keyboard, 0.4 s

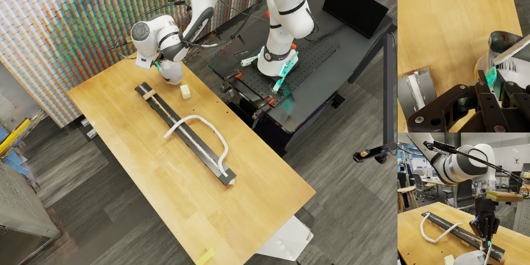R -199 1044 911, 2 92 38, 91 -18 38, 15. Camera 1218, 0 89 46, 100 0 0

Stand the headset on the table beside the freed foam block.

> d1 x15
